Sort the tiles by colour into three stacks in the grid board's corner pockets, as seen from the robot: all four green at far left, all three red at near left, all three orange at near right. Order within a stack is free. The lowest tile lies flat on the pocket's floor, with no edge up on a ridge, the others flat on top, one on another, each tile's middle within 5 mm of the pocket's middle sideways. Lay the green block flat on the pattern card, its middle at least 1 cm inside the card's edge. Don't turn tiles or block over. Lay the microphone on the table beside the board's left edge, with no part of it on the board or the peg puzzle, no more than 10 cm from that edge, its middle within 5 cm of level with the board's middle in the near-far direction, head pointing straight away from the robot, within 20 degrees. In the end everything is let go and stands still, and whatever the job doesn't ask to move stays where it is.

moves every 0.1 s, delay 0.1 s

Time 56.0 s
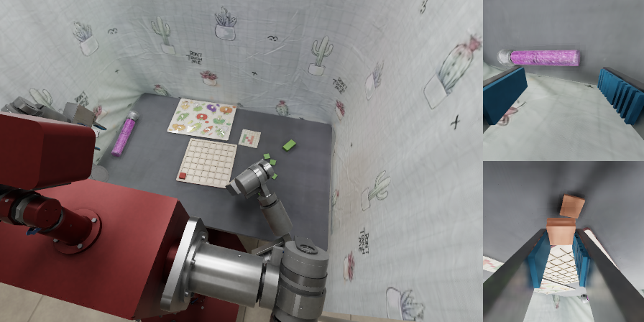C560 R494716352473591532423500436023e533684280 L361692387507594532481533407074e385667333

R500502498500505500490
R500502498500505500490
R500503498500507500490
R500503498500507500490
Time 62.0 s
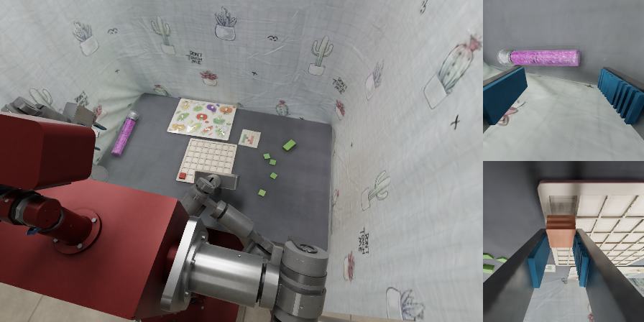C560 R481718359509585552402500517023e516683283 L361692387507594532481533407074e385667333

R500503499
R499504499e508498506
R499504499e509498507
hold
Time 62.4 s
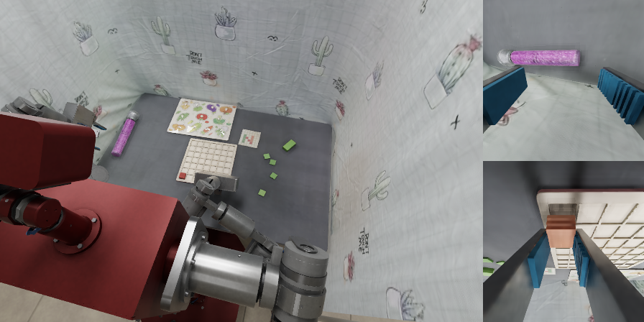C560 R481719358509585551402500517023e518683283 L361692387507594532481533407074e385667333

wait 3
R500500501
R499500502
R499502501
R500504500
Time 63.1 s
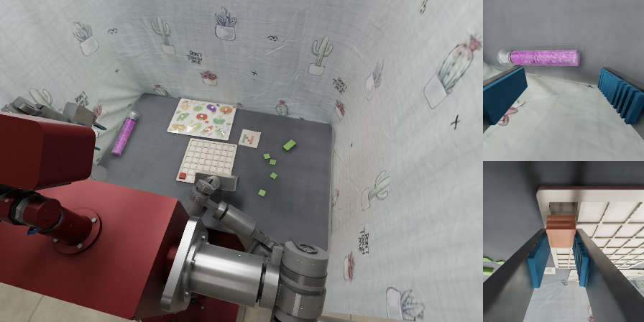C560 R481720359509585552402500517023e519683284 L361692387507594532481533407074e385667333

R500503499e507498506
R499503499e508497507
R500503500
hold
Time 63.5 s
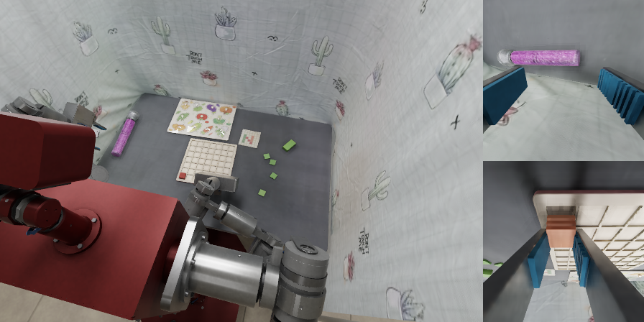C560 R481721359509585552402500518023e520682285 L361692387507594532481533407074e385667333

hold
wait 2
R500502499
R501503499
R501504499
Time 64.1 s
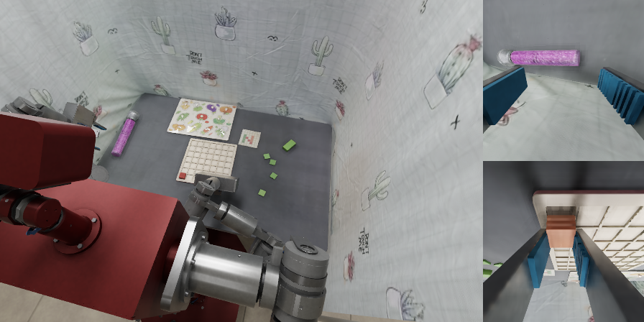C560 R481721359509585552402500517023e521682285 L361692387507594532481533407074e385667333

R500503499
R500502500
R500503500e505497505
R500502498e506497505
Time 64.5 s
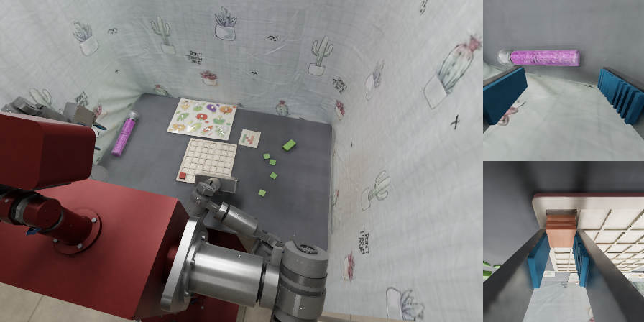C560 R481723359509585552402500518023e521682285 L361692387507594532481533407074e385667333

R500499497
R500499497
hold
hold
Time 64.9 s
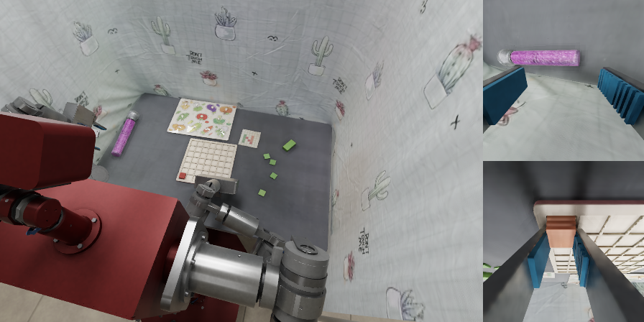C560 R481723358509585552402500517023e523682285 L361692387507594532481533407074e385667333

hold
hold
R500500500500500500515
R500500500500500500515
R500500500500500500506
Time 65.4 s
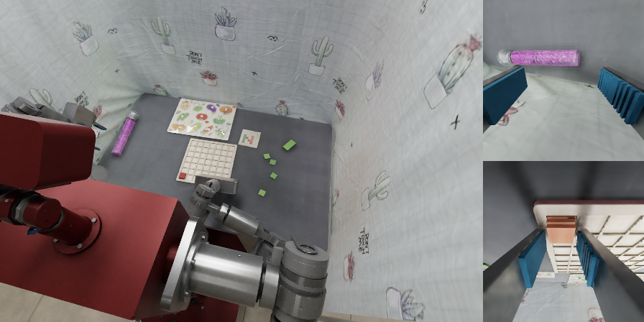C560 R481723358509585552402500517034e523682285 L361692387507594532481533407074e385667333

hold
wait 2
R499496500
R499492501
R499485501
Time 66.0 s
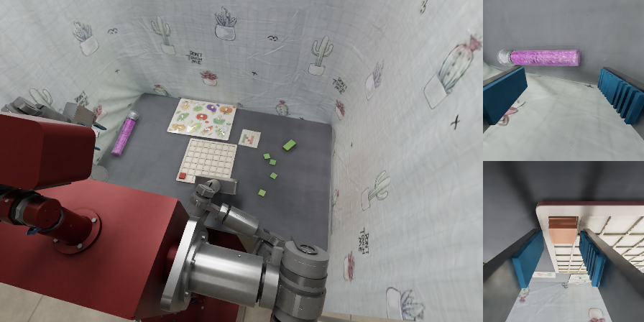C560 R481722357510585552402500518037e522682286 L361692387507594532481533407074e385667333

R499480500
R500488500
R500497500
hold
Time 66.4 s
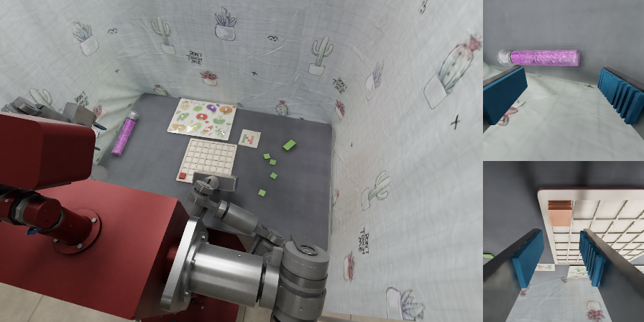C560 R480716357509585552402500517037e521681288 L361692387507594532481533407074e385667333

hold
R509492498499501500500
R518484496
R530478494499502500500
R539475492498503500500
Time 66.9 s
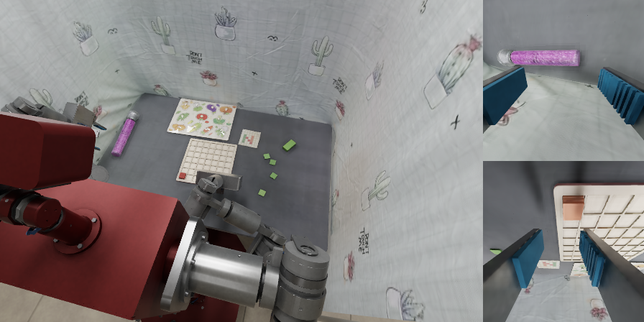C560 R486712356510586551402500518037e523680289 L361692387507594532481533407074e385667333

R535478493
R528482494499502500500
R521489496498502500500
R514494497498502501500
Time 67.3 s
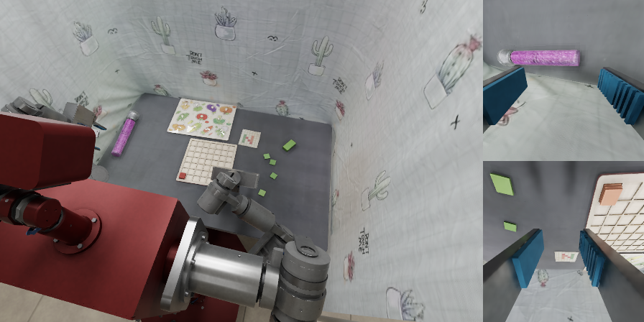C560 R500703353511587548402501522037e529680290 L361692387507594532481533407074e385667333

R512499497499502501500
R513502498499502500500
R513503497498502500500
R511503497498502501500e500504494
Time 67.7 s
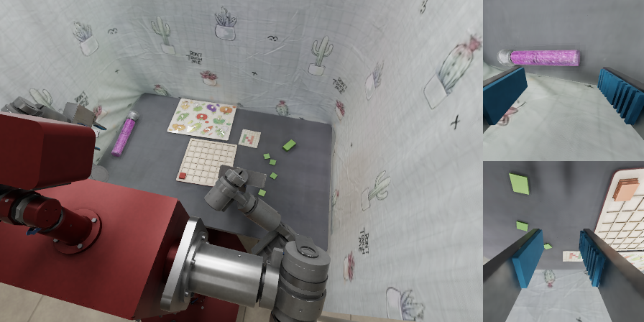C560 R505702352512588546403501525037e532679290 L361692387507594532481533407074e385667333

R510507498499502500500e500505491
R509510498499502500500
R509510498498502501500
R509510498498502501500
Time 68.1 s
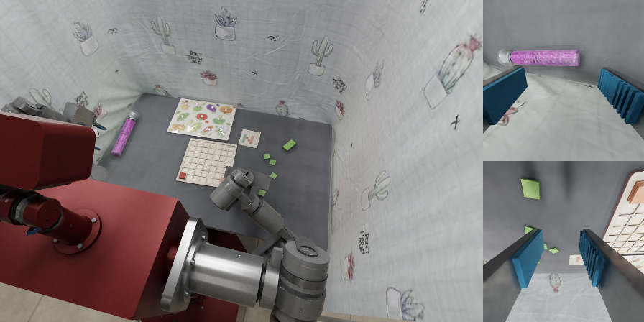C560 R510705351513589544404501528037e533681287 L361692387507594532481533407074e385667333

R509510498499502500500
R509511498499502500500
R508510498498502501500
R507509498e499504493
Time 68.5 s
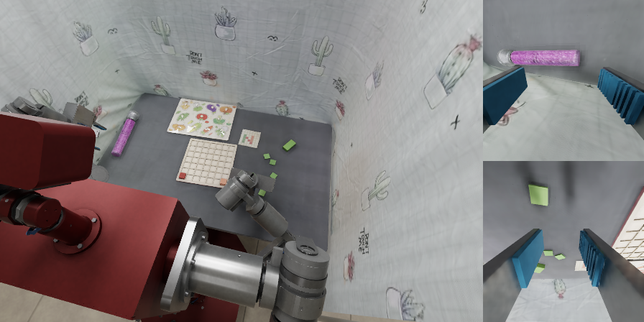C560 R513709351514590541405501530037e535682284 L361692387507594532481533407074e385667333

R505506499499501500500e497503494
R505506498499502500500
R505506498499502500500
R505506499498502501500
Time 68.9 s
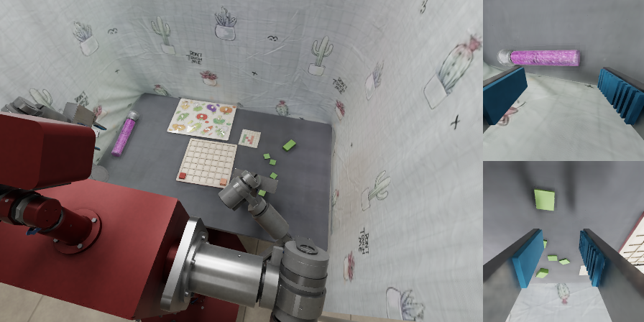C560 R516712350514591540405501532037e536683281 L361692387507594532481533407074e385667333

R505506499
R503504499
R502504499499503500500
R503504499498504501500
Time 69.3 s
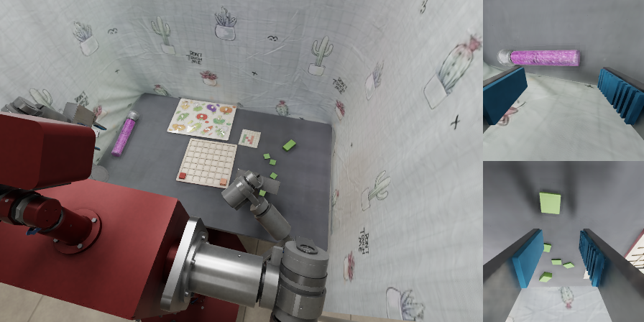C560 R518715349514592538406501535037e536683280 L361692387507594532481533407074e385667333

R502503499498502501500
R502503500498502500500
R502503500498502501500
R502503499499502501500
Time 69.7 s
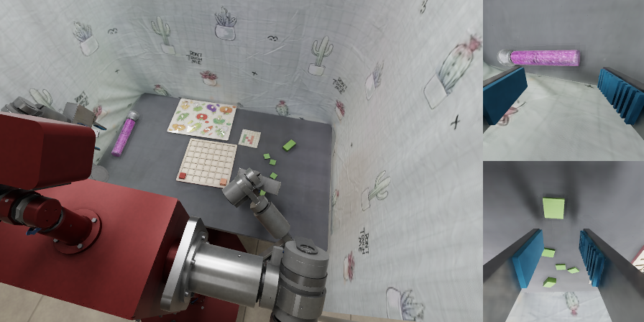C560 R519717349515593534408501538037e536683281 L361692387507594532481533407074e385667333

R502503499
R501503500499502500500
R501503500498502501500
R501503499498502501500
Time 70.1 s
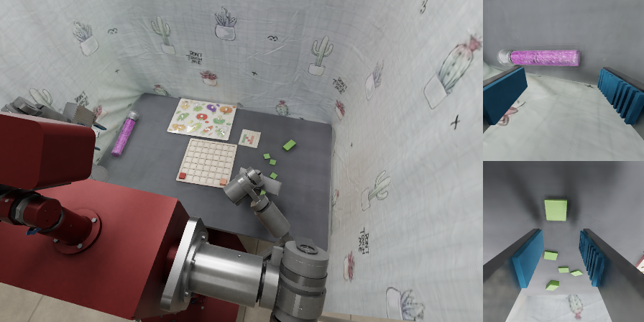C560 R520718349515594532409501541037e536683281 L361692387507594532481533407074e385667333

R500503499
R500503500
R500504500
R500504499
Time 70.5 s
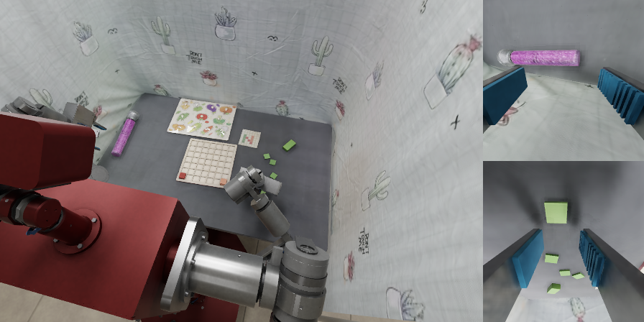C560 R520719349515594531409501542037e535683281 L361692387507594532481533407074e385667333

R500503499
R500503500
R500503500
hold
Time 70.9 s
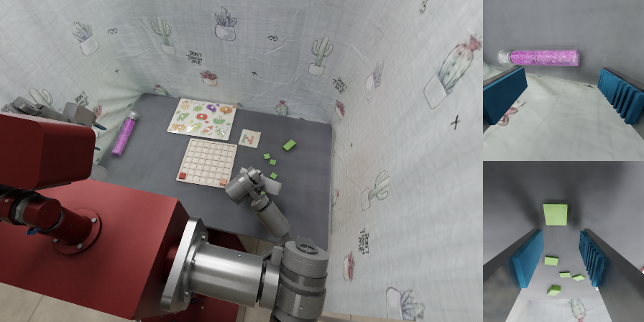C560 R520720349515594531409500542037e536684280 L361692387507594532481533407074e385667333

hold
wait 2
R502504497500501500500
R503507494
R502508495
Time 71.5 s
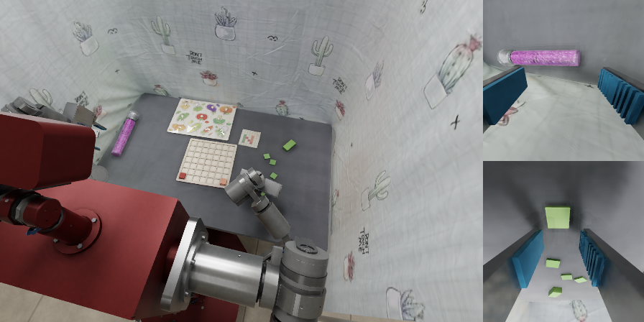C560 R520722348515594530410501543037e536684279 L361692387507594532481533407074e385667333

R501508498
R500505499
R500503500
R500504500
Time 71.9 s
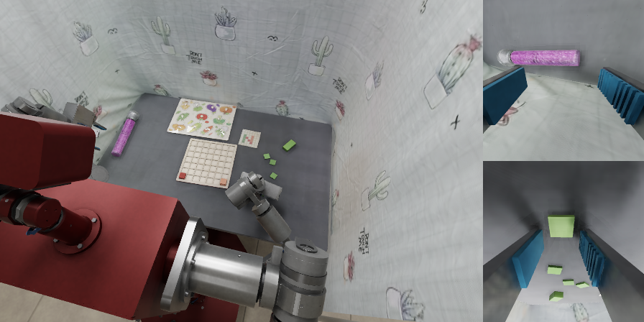C560 R521724347515594531410500543037e537685276 L361692387507594532481533407074e385667333

R500504500
R500502500500501500476
R500501500500501500476
R500500500500500500492
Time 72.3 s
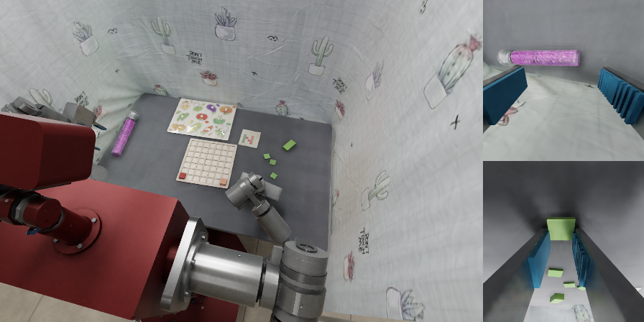C560 R521725347516594530410501544022e537685276 L361692387507594532481533407074e385667333

R500500500500500500492
R500500499500500500492
R499495500
R498490501
R506485509
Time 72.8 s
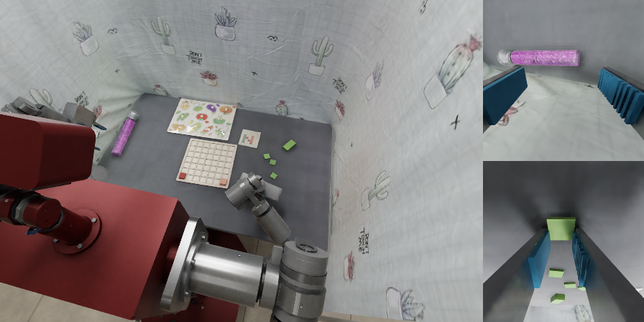C560 R521725346516594530410501544022e537685277 L361692387507594532481533407074e385667333

R514481517500502500490
R518480521e499491521
R518480522500502500490
R513487517
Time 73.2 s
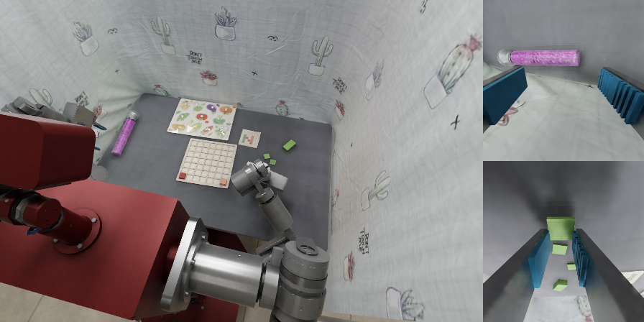C560 R526717354516594530411501546023e537682284 L361692387507594532481533407074e385667333

R509492512500502500490
R505496506
R506500506
R508502508500501500490
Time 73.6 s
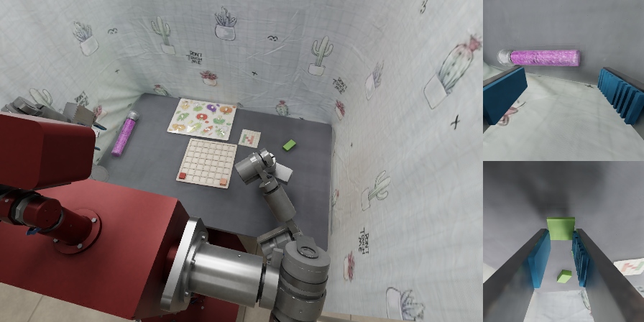C560 R530714358517594529412501548022e538679289 L361692387507594532481533407074e385667333

R508502508500502500490
R507501508
R505501506501501500490
R504502505501502500490
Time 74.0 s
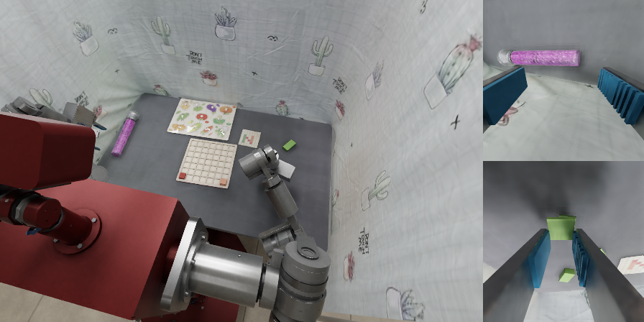C560 R533715361517594529413501549023e539678290 L361692387507594532481533407074e385667333

R505503505500503500490
R504504505
R502502503
R503502502500502500490
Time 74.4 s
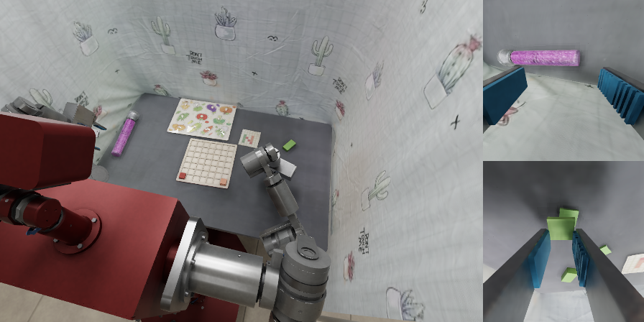C560 R535716363518594528415501552023e539678291 L361692387507594532481533407074e385667333

R503503503500504500490
R502502503
R502502503500502500490
R502503503
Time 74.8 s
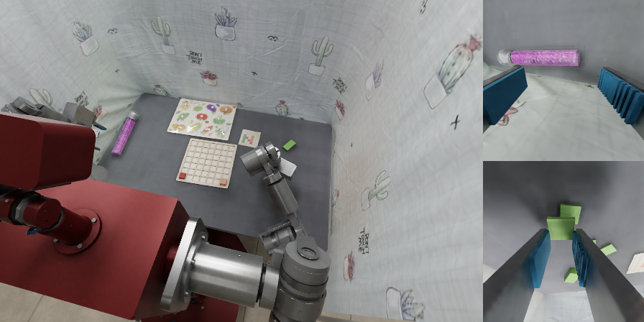C560 R536717364520594528417501555022e539678291 L361692387507594532481533407074e385667333

R501503502500502500490
R500502501e494501501
R500502501500501500490
R499503500500502500490
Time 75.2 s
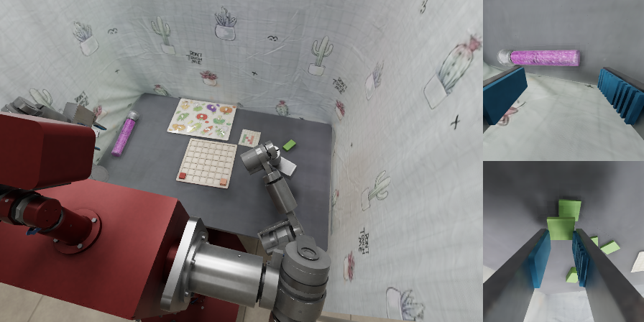C560 R536718366520594528418501558022e538678292 L361692387507594532481533407074e385667333

R499504500
R499503500
R499503500
R499504500
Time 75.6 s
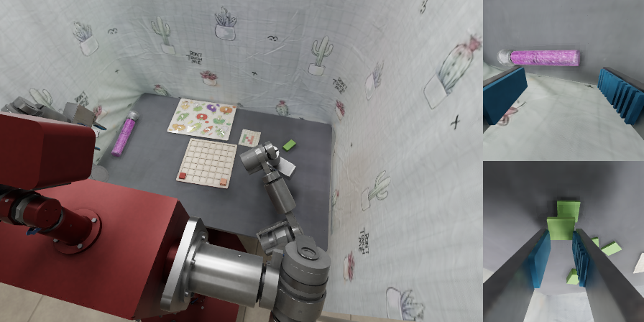C560 R536719366521594527419501559022e537678292 L361692387507594532481533407074e385667333

R498504500
R498503500
hold
R500501499
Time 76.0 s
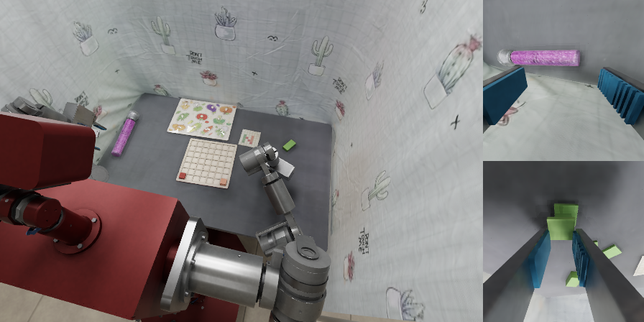C560 R536720366521594527419500559023e536678291 L361692387507594532481533407074e385667333

hold
hold
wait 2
R499503501500502500490
R498505501
